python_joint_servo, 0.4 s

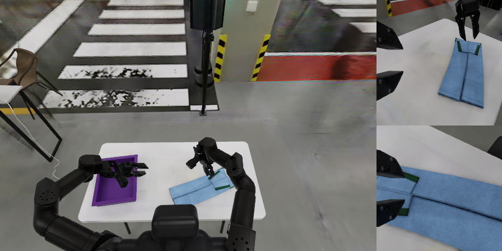R joints -91 -21 117 -57 -12 -1 88, 487 -212 109, -31 -25 -92, 74 53 -40, 35. L joints 60 115 38 -92 1 -39 -12, 475 199 225, 30 -72 -63, -47 46 -75, 35. Camera -105 -48 1313, 65 -2 -76, -2 -100 0
right.servo_j([-1.591, -0.362, 2.040, -1.002, -0.204, -0.026, 1.540])
right.gripper.move(0.035)
left.servo_j([1.050, 1.999, 0.663, -1.604, 0.022, -0.687, -0.213])
left.gripper.move(0.035)

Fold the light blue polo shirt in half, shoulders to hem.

right.servo_j([-1.679, -0.489, 2.172, -1.130, 0.089, -0.390, 1.220])
right.gripper.move(0.036)
left.gripper.move(0.036)
